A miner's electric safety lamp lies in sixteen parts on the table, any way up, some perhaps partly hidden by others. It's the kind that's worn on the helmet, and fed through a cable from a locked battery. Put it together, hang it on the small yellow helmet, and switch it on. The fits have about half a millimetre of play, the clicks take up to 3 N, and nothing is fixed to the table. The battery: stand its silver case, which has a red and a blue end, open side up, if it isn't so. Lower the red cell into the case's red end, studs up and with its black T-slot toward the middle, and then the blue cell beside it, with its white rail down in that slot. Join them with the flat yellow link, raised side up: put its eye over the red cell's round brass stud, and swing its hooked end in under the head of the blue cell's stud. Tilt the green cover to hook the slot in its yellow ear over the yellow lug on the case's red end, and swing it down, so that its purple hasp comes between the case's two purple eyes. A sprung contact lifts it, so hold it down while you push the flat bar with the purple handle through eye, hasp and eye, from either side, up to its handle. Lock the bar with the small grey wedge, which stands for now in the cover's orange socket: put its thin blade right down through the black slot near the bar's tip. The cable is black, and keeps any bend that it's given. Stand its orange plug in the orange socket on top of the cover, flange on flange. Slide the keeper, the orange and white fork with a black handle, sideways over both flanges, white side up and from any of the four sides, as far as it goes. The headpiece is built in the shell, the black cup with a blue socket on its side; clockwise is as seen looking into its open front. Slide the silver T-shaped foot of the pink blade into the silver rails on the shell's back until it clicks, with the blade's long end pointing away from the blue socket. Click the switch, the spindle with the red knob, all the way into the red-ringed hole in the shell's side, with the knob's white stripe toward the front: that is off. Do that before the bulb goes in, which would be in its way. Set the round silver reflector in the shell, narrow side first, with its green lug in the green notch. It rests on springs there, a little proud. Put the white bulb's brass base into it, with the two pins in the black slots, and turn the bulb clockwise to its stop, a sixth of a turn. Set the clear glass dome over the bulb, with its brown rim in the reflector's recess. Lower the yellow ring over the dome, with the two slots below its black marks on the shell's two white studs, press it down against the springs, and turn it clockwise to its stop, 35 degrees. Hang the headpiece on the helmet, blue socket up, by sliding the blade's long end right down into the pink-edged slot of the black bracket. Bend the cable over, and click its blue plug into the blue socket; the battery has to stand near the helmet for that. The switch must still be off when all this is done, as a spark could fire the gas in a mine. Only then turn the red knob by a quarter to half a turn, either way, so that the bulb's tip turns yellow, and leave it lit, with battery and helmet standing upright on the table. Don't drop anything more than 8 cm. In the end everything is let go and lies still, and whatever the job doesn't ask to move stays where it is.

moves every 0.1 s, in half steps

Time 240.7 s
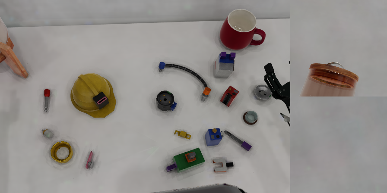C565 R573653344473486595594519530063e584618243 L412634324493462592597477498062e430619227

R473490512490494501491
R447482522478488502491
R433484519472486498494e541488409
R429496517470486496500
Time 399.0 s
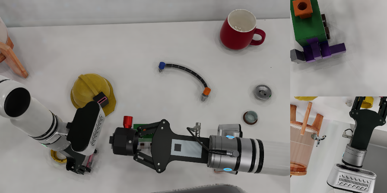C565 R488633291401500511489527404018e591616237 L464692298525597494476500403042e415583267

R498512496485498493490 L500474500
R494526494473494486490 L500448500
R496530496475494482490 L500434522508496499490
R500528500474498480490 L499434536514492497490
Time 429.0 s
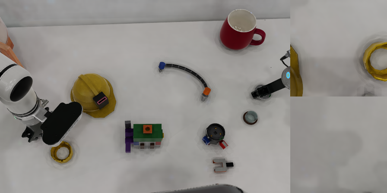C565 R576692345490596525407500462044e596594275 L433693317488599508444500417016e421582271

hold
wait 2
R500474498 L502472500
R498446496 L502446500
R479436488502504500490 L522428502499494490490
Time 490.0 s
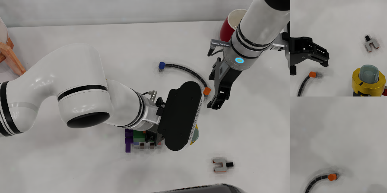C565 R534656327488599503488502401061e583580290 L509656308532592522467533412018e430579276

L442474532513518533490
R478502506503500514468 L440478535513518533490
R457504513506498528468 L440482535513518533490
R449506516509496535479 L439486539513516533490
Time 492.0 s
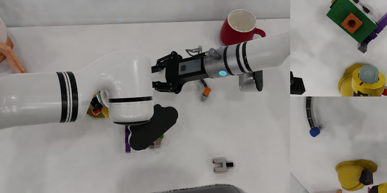C565 R500658337420558513493513401030e582602276 L474664329477587543424511436018e446572281

R482502503501500510500 L496510502
R482502503501500510500 L494510502
R480502503501498510500 L494510502
R484502503501500508500 L494510502
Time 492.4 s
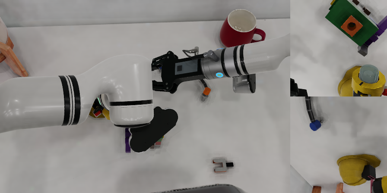C565 R497659338416552514493514401030e579603276 L474666329477587543424511436018e446573281

R488500499 L494504502
R494500498 L494500502
L494500504
L494500504
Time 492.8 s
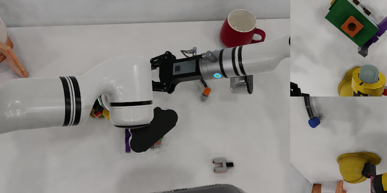C565 R496658338415551514492514401030e579604276 L474667329477587543424511436018e446574281

L494500502
L496500502
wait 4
L500502500
L500504500
L500504500
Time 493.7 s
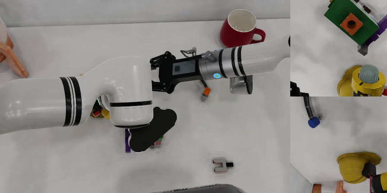C565 R496658338415551514492514401030e579604276 L474667329476587543424511436018e446574281

L500504500
hold
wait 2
L498502500
hold
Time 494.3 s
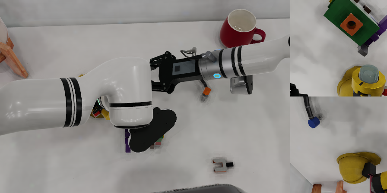C565 R496658338415551514492514401030e579604276 L473668329476587543424511436018e446574281

L500504500
L500504500
L500506500
L500506500
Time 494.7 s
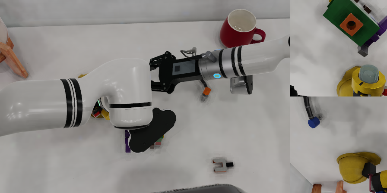C565 R496658338415551514492514401030e579604276 L473669330476587543424511436018e447575280

L500506500
L500510498
L500512500
L500514498e504520494
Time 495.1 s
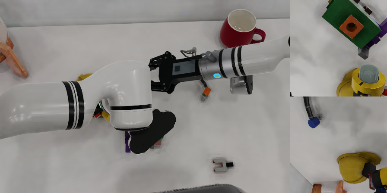C565 R496658338415551514492514401030e579604276 L473670330476587543424511436018e447576280

L500514500e504522494
L500516498
L500514500
L500512500
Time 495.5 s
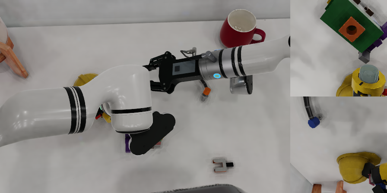C565 R496658338415551514492514401030e579604276 L473673330476587543424511436018e447579279

L500510498
L500508498
L500506500
L500506500
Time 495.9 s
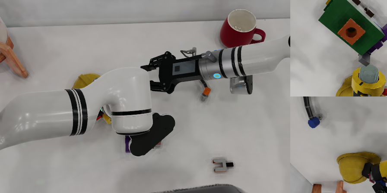C565 R496658338415551514492514401030e579604276 L473675330476587543424511436018e447580279

L500506500
hold
hold
hold
L500500500
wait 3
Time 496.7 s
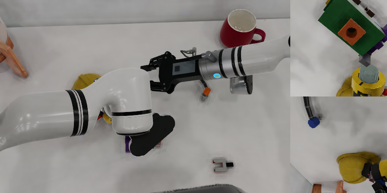C565 R496658338415551514492514401030e579604276 L473675330476587543424511436018e448580279

L500500500500500500517
L500500500500500500517
L500500500500500500513
hold
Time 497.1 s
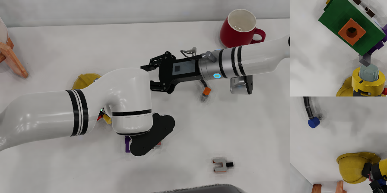C565 R496658338415551514492514401030e579604276 L473675330476587543424511436033e448580279

hold
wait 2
L505484492
L509466483
L515456481
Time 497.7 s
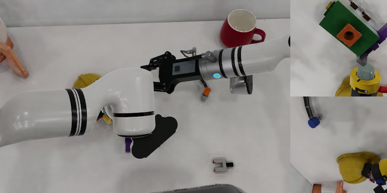C565 R496658338415551514492514401030e579604276 L474671327476587543424510436034e447578280

L511456483
L507474491
L502490500
L502498500
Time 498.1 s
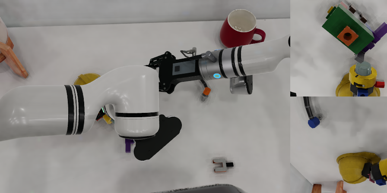C565 R496658338415551514492514401030e579604276 L475667326476587543424510436034e447576280

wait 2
Le493528490
Le491556481
L496508494e490568473
L498506494e498572468
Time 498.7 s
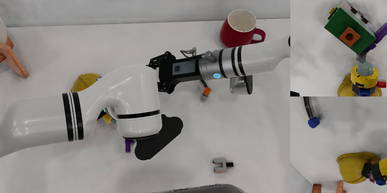C565 R496658338415551514492514401030e579604276 L476666326476587544423511437034e446584277

L496502496e503576462
L492500499e509580453
L488502497e516580449
L484502495498494502500e517564457
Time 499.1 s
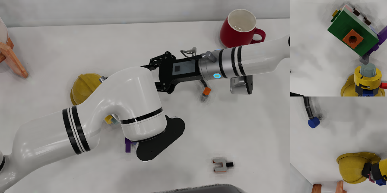C565 R496658338415551514492514401030e579604276 L478666326477587544422512438034e447595271

L484502495498494502500
L484500499
L486500499
L490500499
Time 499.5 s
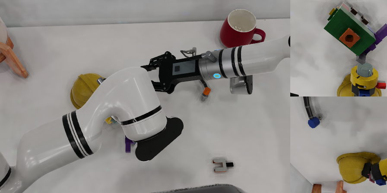C565 R496658338415551514492514401030e579604276 L476667326476587543424511436034e448598269

L494498500
hold
hold
hold
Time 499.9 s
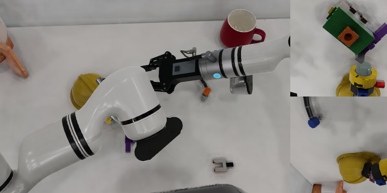C565 R496658338415551514492514401030e579604276 L476667326476587543424510436034e448599268

hold
hold
L480484497500500496500
L459466493498502494500
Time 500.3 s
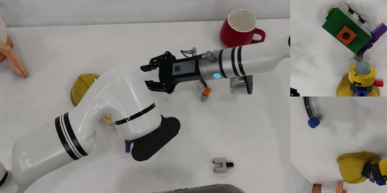C565 R496658338415551514492514401030e579604276 L474664325478588543423512437034e444599268

L429450491497502492500
L419442490499502490500e401476495
L411438491499502492500e399470489
L411436491497502492500
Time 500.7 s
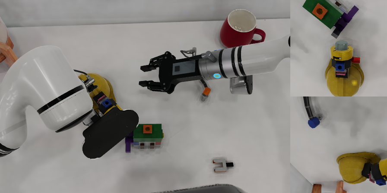C565 R496658338415551514492514401030e579604276 L460652323486590542422516439034e427595266

L413438488497502490500
L413438486497502490500
L425448490497502492500
L437456491500502494500
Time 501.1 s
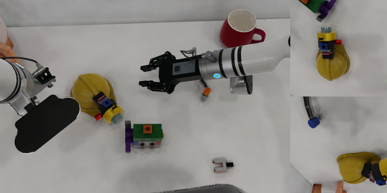C565 R496658338415551514492514401030e579604276 L445641320493591541422521441034e413590261

L465478495
L484494497
hold
hold
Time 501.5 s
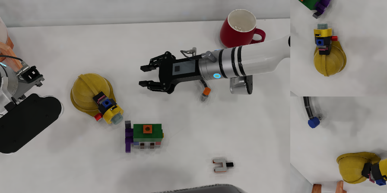C565 R496658338415551514492514401030e579604276 L442639320494591541422521441034e409588259

hold
hold
R515508485499500484518 L510496497502516500488
R528516470498500468518 L519494493504532500488
R538514465501498462511 L521492490506536498492
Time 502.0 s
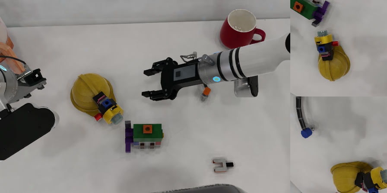C565 R499661333424563513493512401046e583603275 L445638319501590543414523455023e407588256

R540514467501498462500 L519492491506536498500
R540514467501496462500 L519494491506534498500
R540516465501496460500 L521494488506536498500
R538512465501496460500 L521492488506536498500
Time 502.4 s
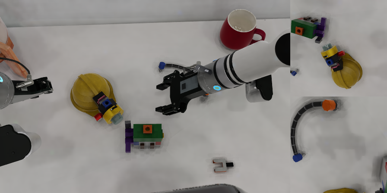C565 R506665326444582511497511401047e587599277 L450636317515588545405525482022e402588250

R538512465501496462500 L519492491506534496500
R538514465499496462500 L519494491504536496500
R536514465499496460500 L519494489504536498500
R534512465499496460500 L519492491506534498500
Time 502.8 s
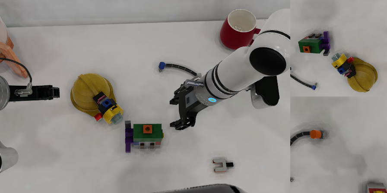C565 R515668318469595509500509400047e584594282 L454634315529586543404527510022e399588246

R531512464499496462500 L521494490506534498500
R531512464499496462500 L519494491504534498500
R531512464499496462500 L521492490504536498500
R529512462497498462500 L521492490504536498500
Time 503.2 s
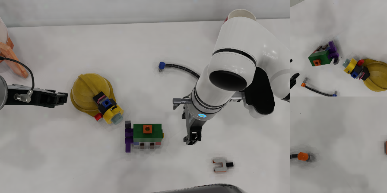C565 R522671310496600507503507400047e574591287 L459633312540584536411527537022e398587245

R531514462497498462500 L521492490504534496500
R531514462497498462500 L521490492506534496500
R531514462497498460500 L523490492506536498500
R531512462497498460500 L525490492504536498500
